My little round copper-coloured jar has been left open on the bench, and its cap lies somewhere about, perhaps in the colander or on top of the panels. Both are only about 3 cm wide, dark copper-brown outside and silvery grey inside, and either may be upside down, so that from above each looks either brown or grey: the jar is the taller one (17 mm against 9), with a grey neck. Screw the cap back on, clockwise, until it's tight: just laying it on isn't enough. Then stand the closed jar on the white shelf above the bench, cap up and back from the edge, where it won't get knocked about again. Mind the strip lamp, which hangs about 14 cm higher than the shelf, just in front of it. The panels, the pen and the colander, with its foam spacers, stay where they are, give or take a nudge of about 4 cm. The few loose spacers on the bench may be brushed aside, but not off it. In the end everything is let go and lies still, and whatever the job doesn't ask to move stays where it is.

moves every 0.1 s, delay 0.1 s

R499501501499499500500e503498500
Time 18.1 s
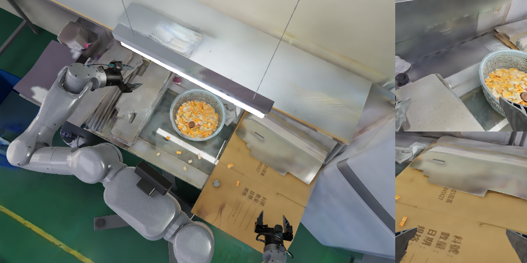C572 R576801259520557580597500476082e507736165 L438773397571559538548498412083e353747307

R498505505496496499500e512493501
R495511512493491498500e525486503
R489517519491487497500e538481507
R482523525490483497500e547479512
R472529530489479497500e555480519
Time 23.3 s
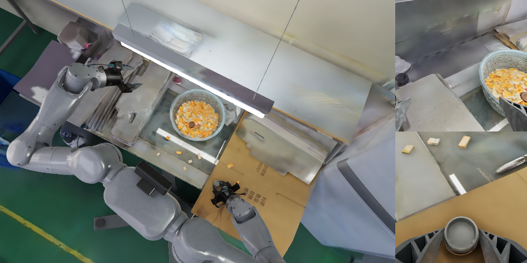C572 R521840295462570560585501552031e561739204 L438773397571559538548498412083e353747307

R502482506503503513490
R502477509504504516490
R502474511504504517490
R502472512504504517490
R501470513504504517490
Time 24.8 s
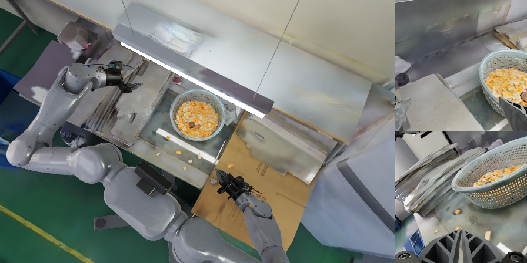C572 R520810306439523576573553543000e561738204 L438773397571559538548498412083e353747307

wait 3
R500503498499501497540
R500507495497502493540
R500510492495502490540
R500511491495503488524
R500510492496503489511
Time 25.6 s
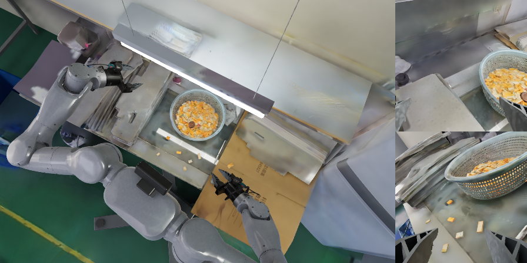C572 R519814304444534575580545539046e560737201 L438773397571559538548498412083e353747307

R499510492496503490500
R500511492496503490500
R499512491496503490500
R498511492497502493500
R498510493497502494500
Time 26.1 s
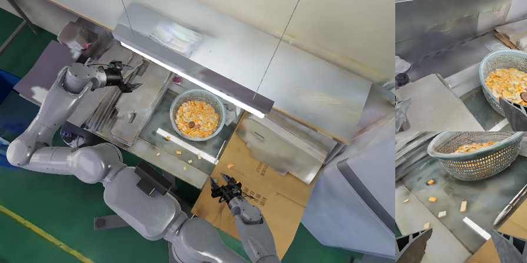C572 R520820300456549575589531532053e558734197 L438773397571559538548498412083e353747307

R499511494496502492500
R498511494496502492500
R498509495497502494500
R498508495498502495500
R498508496498501495500
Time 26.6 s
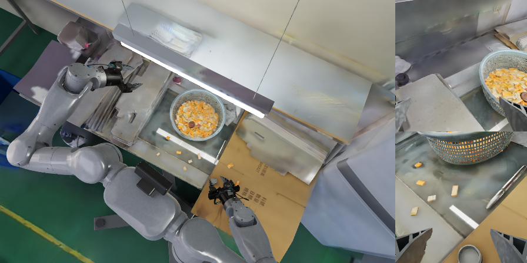C572 R520825298466558574594521527053e557734196 L438773397571559538548498412083e353747307

R498508496497501496500
R498507497498501496500
R497507498498501496500
R497507498498501497500
R497505498499500497500
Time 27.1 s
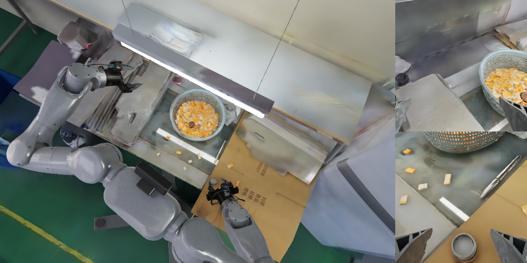C572 R520828297473563573596513524053e557734196 L438773397571559538548498412083e353747307

R497505498499500497500
R497505498498500498500
R497505498498500498500
R498504499
R498504499499501498500
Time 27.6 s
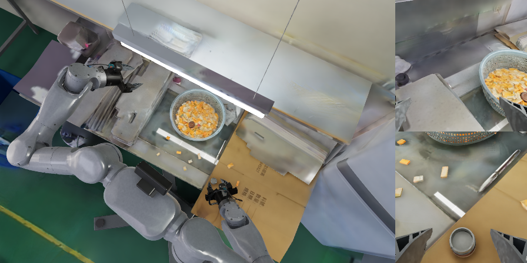C572 R520831296477566571597509523053e558735197 L438773397571559538548498412083e353747307

R499505499499501496500
R497505499498501496500
R497505499498501497500
R496504500498500497500
R497505499498500496500
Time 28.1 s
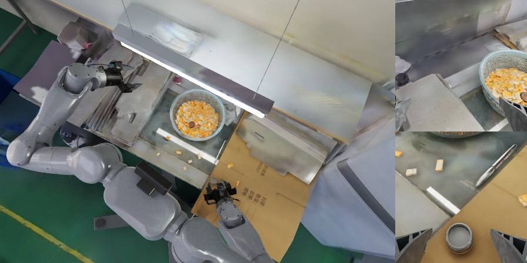C572 R520833296483569570598503521053e558736199 L438773397571559538548498412083e353747307

R497502500
R496501499
R498501499
hold
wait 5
R500502501
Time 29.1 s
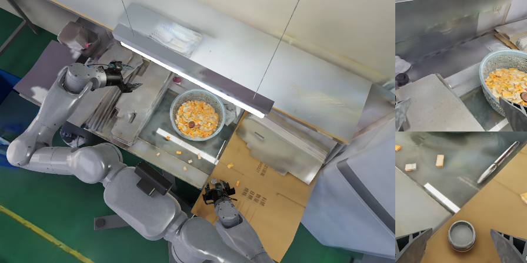C572 R520834296485571569598500521053e559737200 L438773397571559538548498412083e353747307

R500503501
R500503501
R501504501
R501505501
R501505501
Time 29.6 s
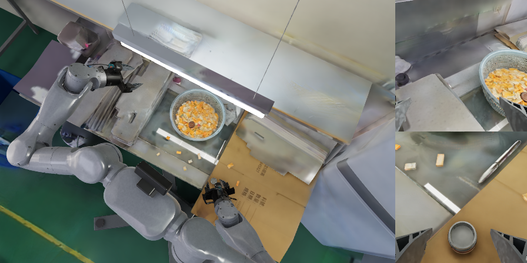C572 R519835296485570569598500521053e559738201 L438773397571559538548498412083e353747307

R500505501
R500504501
R500504500
R501504501
R501505501
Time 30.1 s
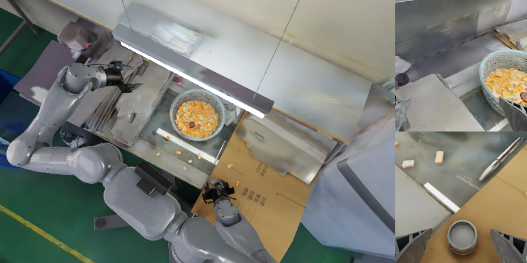C572 R519837297485570569598500521053e560739202 L438773397571559538548498412083e353747307

R501505501
R500505501
R500505501
R500505501
R501505501
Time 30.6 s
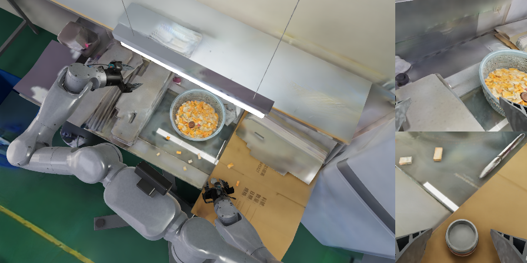C572 R519839298485570569598500521053e560741204 L438773397571559538548498412083e353747307

R501505501
R500503501
hold
hold
hold
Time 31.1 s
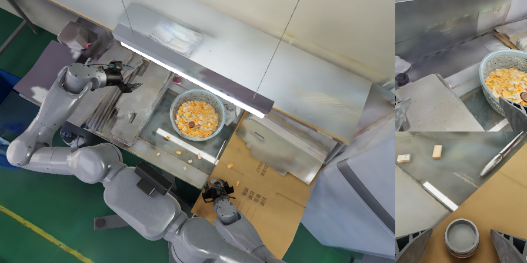C572 R519840298485570569598500521053e561742205 L438773397571559538548498412083e353747307

hold
R501500499500500500460
R501500499500500500460
R501500500500500500460
R501500500500500500471
R501500500500500500472
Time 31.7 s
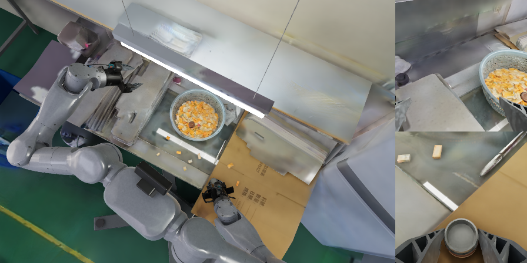C572 R519840298485570569598500521030e561742205 L438773397571559538548498412083e353747307

R501500500500500500472
R501495501501501504490
R500490501503501507490
R502482505505501511490
R502478507506501516490
R504473510507502516490
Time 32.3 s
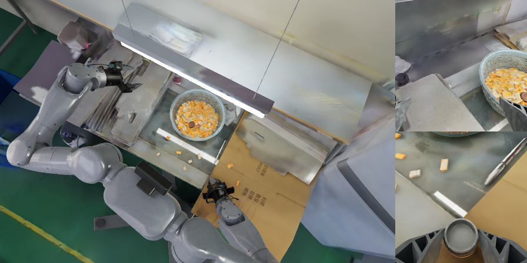C572 R518835299475564572597514521030e560740203 L438773397571559538548498412083e353747307

R503471511507502516490
R502469512508501517490
R503470512508501516490
R502471512507501516490
R501470513507501516490
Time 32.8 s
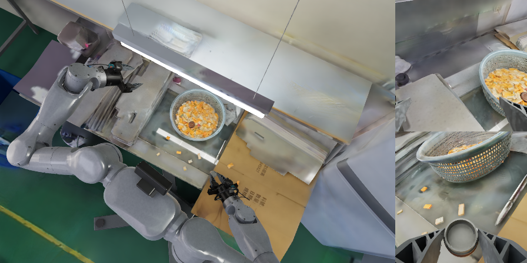C572 R518821304460544580588541522030e559737200 L438773397571559538548498412083e353747307

R501470513507501516490
R500470513507501517490
R499471513508501517490
R499471514508501517490
R498472513507500517490
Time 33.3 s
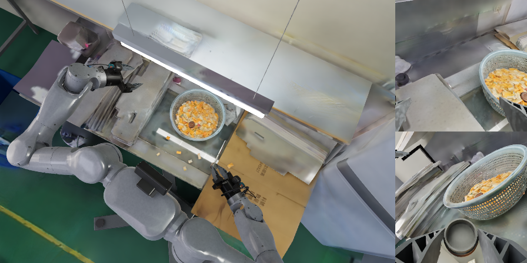C572 R518805310452520585573564526030e560738202 L438773397571559538548498412083e353747307

R497471513507500517490
R497471513507501517490
R497471513507501517490
R497471513507500517490
R496471513507500517490
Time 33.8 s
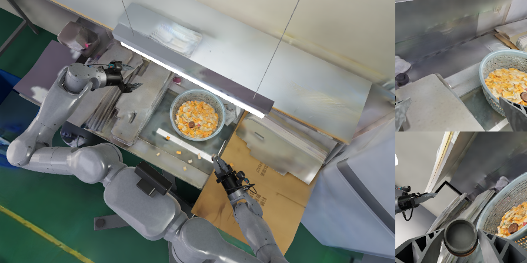C572 R518790316452493587551579534030e561741206 L438773397571559538548498412083e353747307

R496471513507500518490
R496471512507500518490
R496471513508500517490
R496471513508500517490
R496477510506500516490
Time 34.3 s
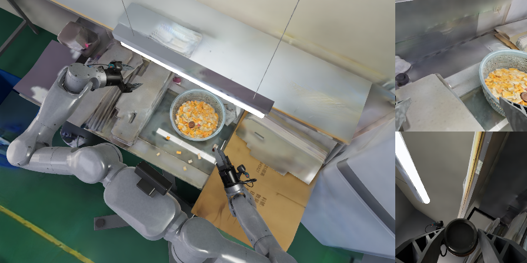C572 R518775322459468586525586544030e563745212 L438773397571559538548498412083e353747307

R496483507505500514490
R495491504503499508490
R496496502
R499499501
R499499500
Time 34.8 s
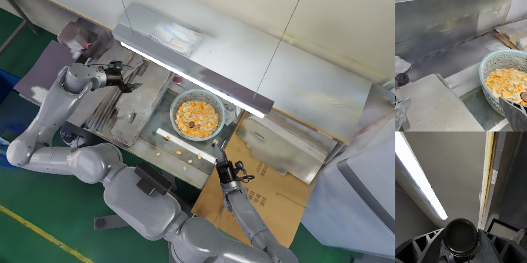C572 R517770325465458584512587549030e563749216 L438773397571559538548498412083e353747308

hold
R499498500
R499498500
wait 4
L502500500e500501501
L507502498500502499500e501502502
L515503496500504497500e502505504
L523504493501505496500e504508507
L530505491501507495500e505510509
L537505488501509494500e506511512
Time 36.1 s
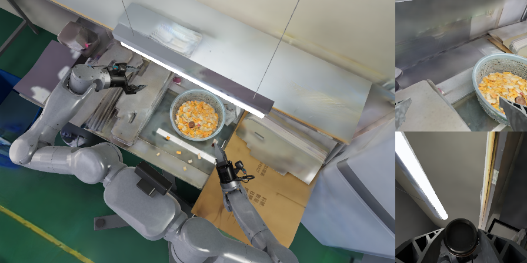C572 R517770325465457583511586549030e563749216 L444775395576556534543497410083e354750309

L541504485501510493500e508512514
L546503481502511493500e509513515
L550501477503512492500e510513517
L553499473503514491500e511512519
L553498469502514491500e512511520
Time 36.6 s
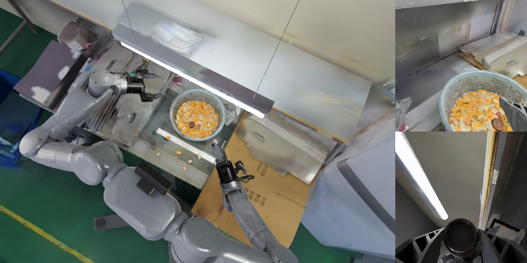C572 R517770325465457583511586549030e563749216 L466776386587544521525495403083e358756316

L552496466502515491500e513510521
L551494461503515491500e514508521
L548493459504515492500e514506522
L544493456503515492500e514504522
L539492455503515492500e514502521
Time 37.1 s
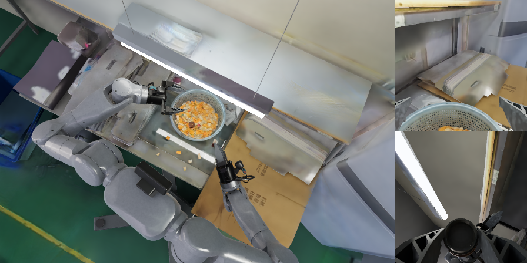C572 R517770325465457583511586549030e563749216 L491774368596529499500498400083e364760326

L534493454503515493500e513500520
L529494455503514493500e513499520
L524495457502513494500e512497518
L520496459502512495500e511496517
L515496462502511495500e510495516
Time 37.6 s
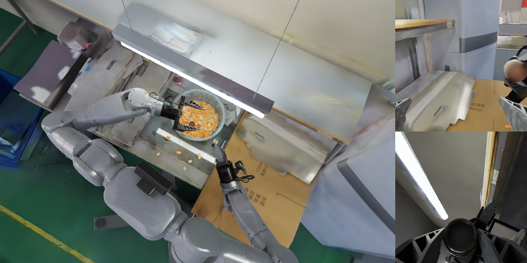C572 R517770325465457583511586549030e563749216 L506771346596517477476503403083e371760335

L511498465502510496500e508494514
L508500469502508497500e507494512
L505500473502507497500e506494510
L503500477501506498500e505495508
L502500483501505498500e504496507
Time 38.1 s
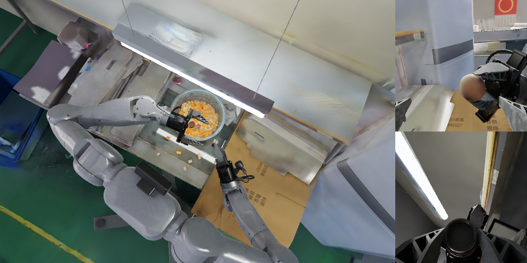C572 R517770325465457583511586549030e563749216 L511770330592512463462507408083e374757341

L501500488501504499500e503497505
L500501494e502498503
L500500497e501498501
hold
hold
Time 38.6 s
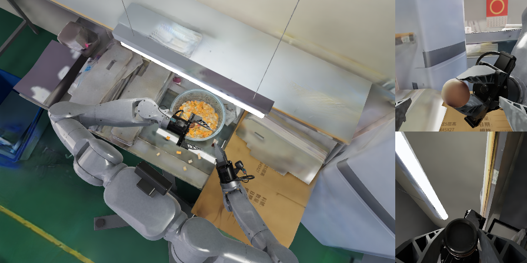C572 R517770325465457583511586549030e563749216 L511770326591511459458509410083e375756343

hold
hold
L502500499500500500470
L504500499500500500470
L504499498500500499482
L505499498
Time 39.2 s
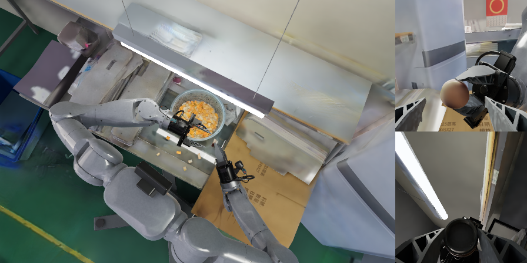C572 R517770325465457583511586549030e563749216 L512770325591511459458509410054e376757343

L505499498
L506499498
L506500498
L505499498
L504499499
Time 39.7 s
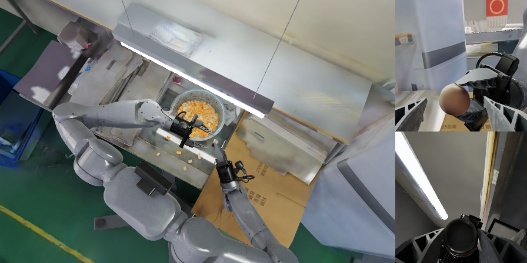C572 R517770325465457583511586549030e563749216 L514770324591511459458509410053e378760343

L504500499
L505500498
L506500498
L504500499
L502500500
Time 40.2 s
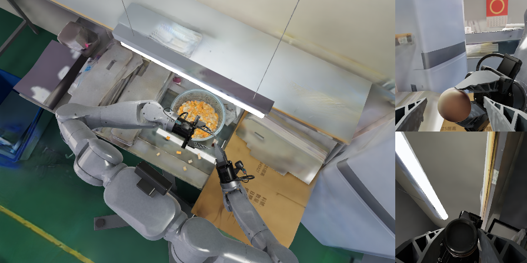C572 R517770325465457583511586549030e563749216 L516770323591511459458509410053e380762344

hold
hold
hold
L501500500499500500460
L501500500499500500460
L500500500500500500460
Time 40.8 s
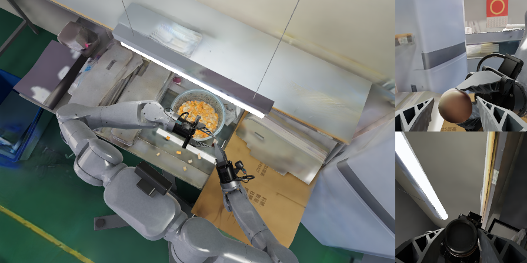C572 R517770325465457583511586549030e563749216 L517770323591510459458509409035e380762344

L500500499500500500470
L500500499500500500470
L500500500500500500470
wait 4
R500500500500500500534
R500500500500500500534
R500500500500500500529
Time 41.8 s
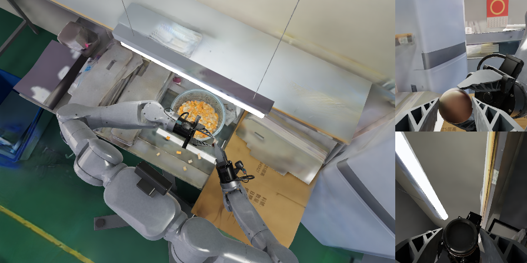C572 R517770325465457583511586549043e563749216 L517770323591510459458509409030e380762344

R500500500500500500510
hold
hold
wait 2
R506495498
R513490495
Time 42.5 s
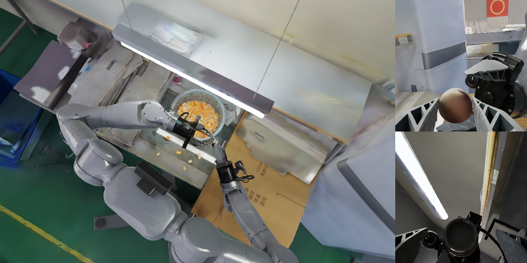C572 R517769325465457583511586549062e563749215 L517770323591510459458509409030e380762344

R518487493
R519487493
R512492496
R505497498
hold
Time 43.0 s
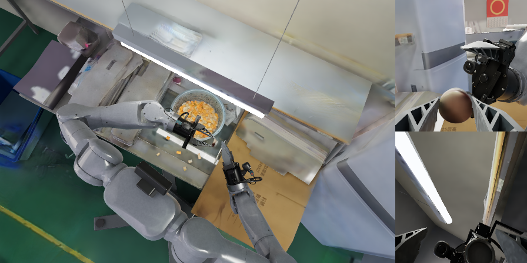C572 R523765322465457583511586549062e563744211 L517770323591510459458509409030e380762344

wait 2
R501501502501499496491 L498498501
R501502504501497492491 L496497502
R502503509501494487494 L494495505
R502503511501492483500 L492494506
R504502514502492482500 L491493508
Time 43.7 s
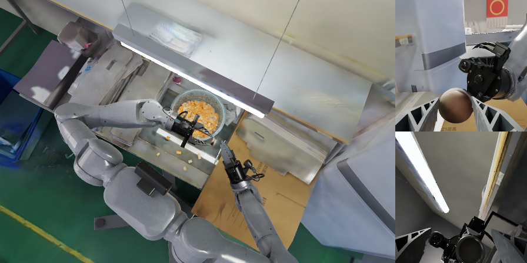C572 R522766324453462580519584551055e563744212 L515769324591510459458509410030e379760344

R504502515503492482500 L490492508
R503501511502495489500 L494495506
R503501510501495490500 L494496505
R501504510501493487500 L492494506
R503501511502495489500 L493495506
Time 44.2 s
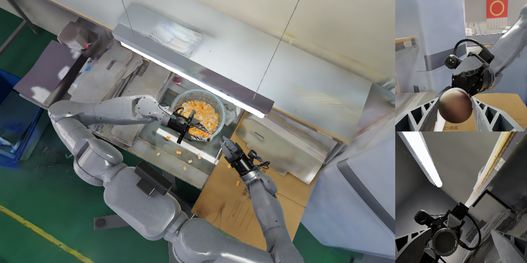C572 R523768328436474572532576556055e565742217 L511766327591510459458509410030e376755344

R502500510502496490500 L494496505
R501502509501495489500 L494495504
R503501510501495489500 L493495505
R502500508501497493500 L495497503
R501499507501497493500 L496497503
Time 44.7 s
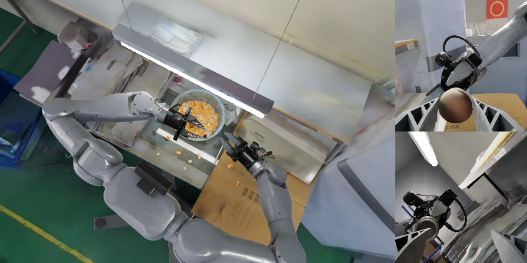C572 R524769332426485566540568561055e566741223 L508763330591510459458509409030e373750344

R501501506501496492500 L496496503
R502500508501496492500 L495496504
R502501507501496493500 L495497504
R501500506501497494500 L496498503
R501500506501497494500 L497498503
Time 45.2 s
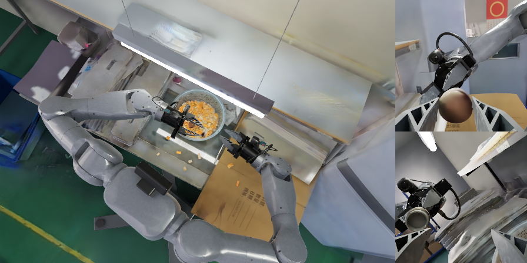C572 R524770335420494560544562564055e567740227 L506762331591510459458509410030e371747344

R501500506501497494500 L497497503
R501500506501498495500 L497497503
R501501505501498495500 L497498503
R501501505501497495500 L497498503
R501500506500497495500 L496498503
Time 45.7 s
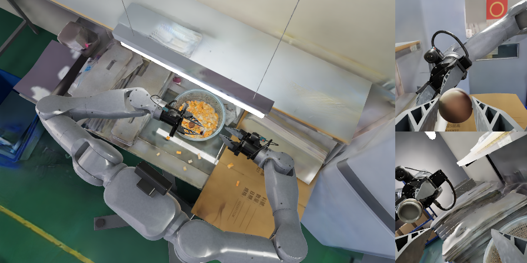C572 R524770337417501556547557567054e568739230 L505760332591510459458509410030e370744344

R501500506500498495500 L496498504
R501500505501497494500 L497498503
R501501505501497493500 L497498503
R501501506501497492500 L497498503
R501501505501497494500 L497498503
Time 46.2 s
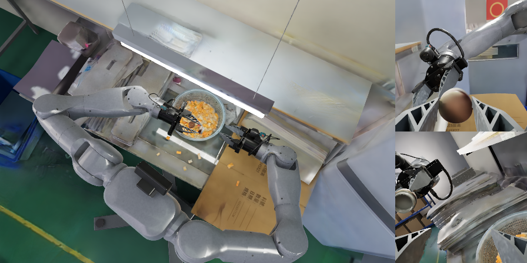C572 R524771339415510552549551570054e568738234 L503759333591510459458509410030e369741344

R501500503500498497500 L499499502
hold
hold
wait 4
R498503502e500500503
R490513508499498497500e500500512
